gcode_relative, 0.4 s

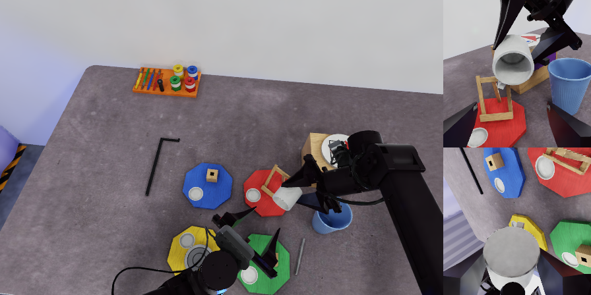R 412 -126 173, -4 79 -61, -36 -58 -73, 48. L 343 -71 153, 80 -57 -19, -60 -80 -9, 67. Camera 152 -4 782, 51 7 -86, 12 -99 -1

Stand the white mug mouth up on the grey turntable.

T1 G91 G1 X-1.7 Y1.4 Z-0.6 A0.2 B1.0 C-0.5 S37.2
T2 G91 G1 X6.0 Y-8.9 Z5.1 A-4.5 B-2.9 C0.9 S66.0
